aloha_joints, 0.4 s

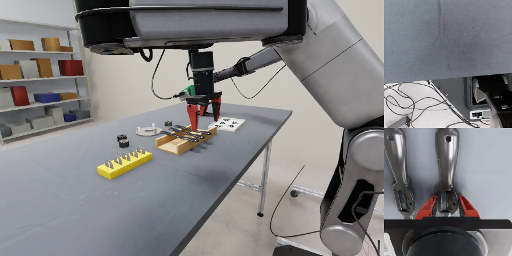R joints 23 140 -132 -3 -63 7, 554 -484 13, 14 3 -99, -3 100 2, 35. L joints -35 128 -18 5 88 -101, 179 223 184, -8 -5 -100, -16 -98 7, 98. Camera -85 760 353, 48 -82 -30, -86 -51 0
[-0.608, 2.234, -0.315, 0.085, 1.529, -1.759, 1.00, 0.396, 2.446, -2.297, -0.048, -1.107, 0.122, 0.36]

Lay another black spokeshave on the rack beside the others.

[-0.608, 2.234, -0.315, 0.085, 1.529, -1.759, 1.00, 0.467, 2.374, -2.119, -0.073, -1.190, 0.231, 0.24]
